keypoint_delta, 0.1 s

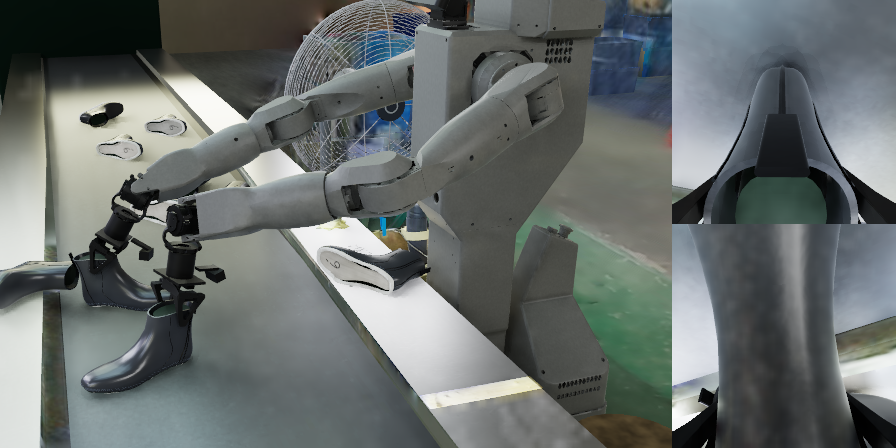R -583 750 1762, -50 86 -7, -5 -11 -99, 66. L -342 747 1481, -16 98 -14, 66 0 -75, 64. Camera 854, 0 34 94, 100 0 0

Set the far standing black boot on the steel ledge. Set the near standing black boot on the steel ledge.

R500498500497494461501504542 L500497500472501530526501469
